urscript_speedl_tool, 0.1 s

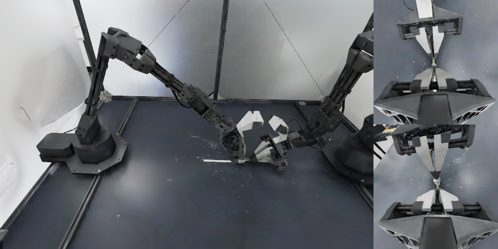R 248 539 489, -86 51 -4, 2 10 99, 5. L 199 519 489, 55 83 -2, -4 0 -100, 0. Camera 552, 0 61 79, 100 0 0

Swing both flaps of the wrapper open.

speedl(in_tool([0.000, 0.000, 0.000, 0.00, 0.00, 0.00]), a=5) # right
rq_move(255) # right
speedl(in_tool([-0.009, -0.002, 0.015, 0.00, 0.00, 0.00]), a=5) # left
rq_move(255) # left
